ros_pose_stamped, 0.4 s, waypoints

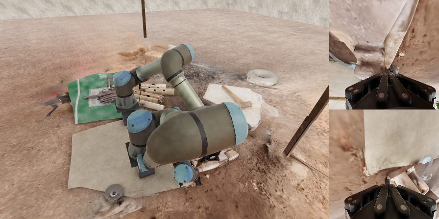R 270 -369 -155, 51 35 -78, -2 92 39, 0. L 321 -337 -109, -67 -6 -74, 11 -99 -2, 0. Camera -105 -828 732, 29 74 -60, 93 -36 0
right_pose: {position: {x: 0.2703, y: -0.3686, z: -0.1554}, orientation: {x: 0.043, y: 0.943, z: 0.197, w: 0.263}}
right_gripper: {position: 0.0000}
left_pose: {position: {x: 0.3209, y: -0.3374, z: -0.1088}, orientation: {x: 0.932, y: 0.053, z: -0.358, w: 0.010}}
left_gripper: {position: 0.0002}

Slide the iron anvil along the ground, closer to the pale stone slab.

right_pose: {position: {x: 0.2721, y: -0.3791, z: -0.1568}, orientation: {x: 0.036, y: 0.945, z: 0.195, w: 0.261}}
left_pose: {position: {x: 0.3221, y: -0.3449, z: -0.1102}, orientation: {x: 0.931, y: 0.059, z: -0.361, w: 0.010}}
